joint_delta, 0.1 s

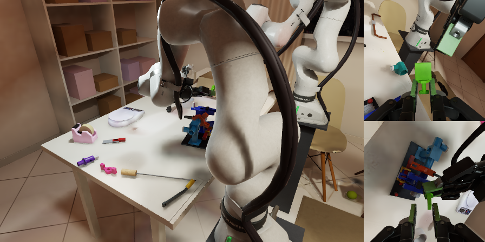R joints 50 -14 6 -142 -3 154 -73, 319 -25 295, 29 34 -90, 66 61 44, 24. L joints -19 25 -11 -114 -70 96 111, 348 8 233, -62 -75 -22, -74 46 49, 17. Camera -104 936 642, 49 -73 -48, -83 -55 -1

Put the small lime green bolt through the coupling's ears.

R485544510517468530525499 L500500500500500500500483
